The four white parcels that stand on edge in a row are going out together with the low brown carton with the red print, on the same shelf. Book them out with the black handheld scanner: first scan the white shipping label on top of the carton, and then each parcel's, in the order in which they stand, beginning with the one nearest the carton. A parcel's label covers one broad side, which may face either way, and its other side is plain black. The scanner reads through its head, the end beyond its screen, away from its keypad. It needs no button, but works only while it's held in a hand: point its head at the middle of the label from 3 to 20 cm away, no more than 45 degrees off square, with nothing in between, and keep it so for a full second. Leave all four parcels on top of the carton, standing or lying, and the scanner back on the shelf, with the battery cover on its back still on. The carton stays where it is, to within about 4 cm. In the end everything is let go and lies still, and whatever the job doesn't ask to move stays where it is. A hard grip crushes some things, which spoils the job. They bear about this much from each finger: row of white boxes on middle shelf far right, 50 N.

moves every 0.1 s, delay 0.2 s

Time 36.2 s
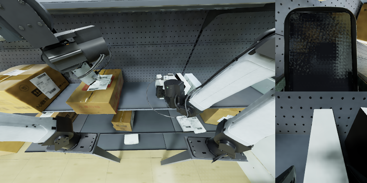C544 R536586352497530595600498504057 L432533335449533580429536440071

hold
R500500500500500500460
R500500500500499500460
R500500500500499500473
R499500500500499500484
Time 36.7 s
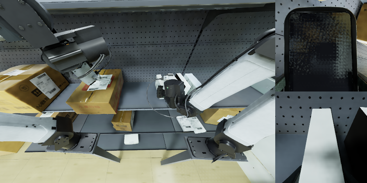C544 R537586352498530596600498503028 L432533335449533580429536440071

R498500500500499500484
R498500500500499500484
R497496498 L508501501503503495490
R496493497499500500490 L517501503506506490490
R491483496498499501490 L525502503509508484490
R487473495498498502490 L530504502511510481490
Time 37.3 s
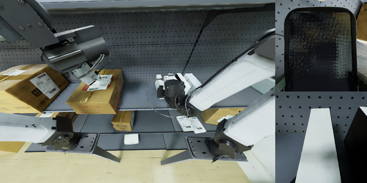C544 R537586352497530595600498503028 L433533335451533581428538441071

R473469497497491505490 L531506502511510480490
R463468499496486509490 L532506502511511479490
R466478500496486508490 L525504503509508483490
R464481500494484509490 L526503503510508481490
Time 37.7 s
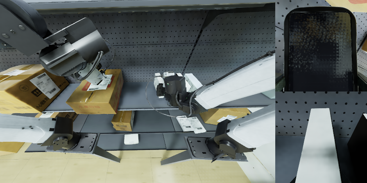C544 R532579351491532594600501509027 L442534335466532589430555454071

R461480501494482510490 L530502503511509480490
R455472503495481513490 L533503501511511478490
R452465504496480515490 L533501501512512477490
R452464504496480516490 L526502501510509480490
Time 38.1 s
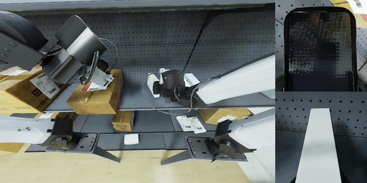C544 R523578351476539589597507523027 L448535335477529593434565463071

R456466503495481515490 L519502502508506484490
R466472501496485512490 L514500502506504487490
R470477501497487510490 L510498502504502489490
R474480501497489508490 L508497501504502491490
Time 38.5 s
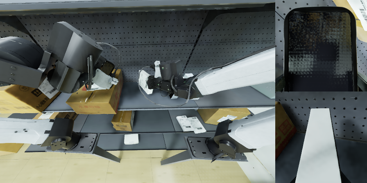C544 R510570352454540580589522540027 L454538334488524596439575474071

R475479503498490507490 L507497501503502491490
R478476504499491508490 L506497501503501492490
R483476504501494507490 L505498501502501492490
R486478504502495506490 L505498501502501493490
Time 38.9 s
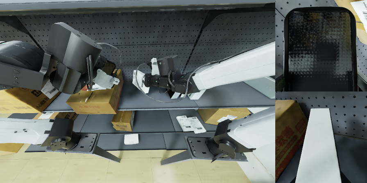C544 R504569352445542573584528547027 L454537335489523597441577475071

R487478505502497505490 L504498501502501494490
R487476507503497505490 L503499501501501496490
R487474509504497506490 L503499500
R488474509504497506490 L502499500
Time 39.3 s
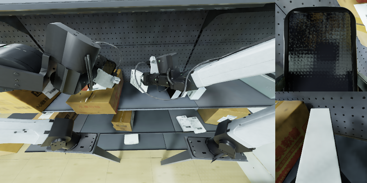C544 R502568352443542570582530549027 L455537335491522597445580477071

R490476508504498505490
R491476506504499505490
R492477505504499505490
R493479505504499504490
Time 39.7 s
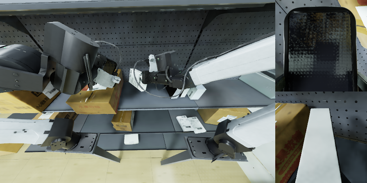C544 R501567353441541570581531550027 L455537335492522597445580477071

R493480504504499504490
R493479505504499504490
R494481504504499504490
R496487502503500503490
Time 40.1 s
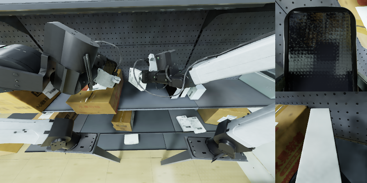C544 R500565354440540570580532551027 L455537335492522597445580477071

R498493500
R499495500
R500495501
R500496501
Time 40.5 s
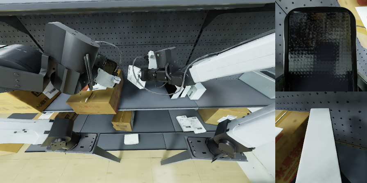C544 R499563355440538570580532551027 L456537335492522597445580477071

R500497500
R500497500
hold
hold
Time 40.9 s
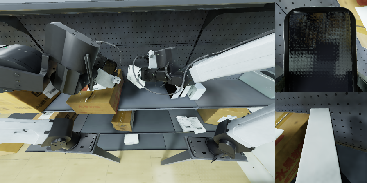C544 R499562355439536571579532552027 L456537335492522597445580477071

hold
hold
hold
hold
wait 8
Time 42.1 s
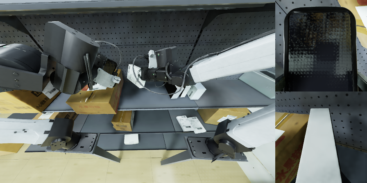C544 R499562355439536571579533552027 L456537335492522597445580477071

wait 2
R497491502504498500490 L505507504494506499490
R494481504509495500490 L511513508489513498490
R488470507513492500490 L511516511485519497490
R482459510517490501490 L510513512484523495490
R476458512517488501490 L502502510490525492490
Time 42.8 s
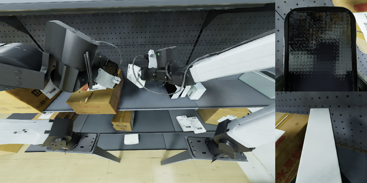C544 R498560355438534570578530555027 L456540337497531595444578473071

R471464512516486499490 L496492507496528489490
R464482511511484496490 L490479504506525488490
R461497510508483493490 L490474502514523488490
R471508506504487493490 L505482500513521493490
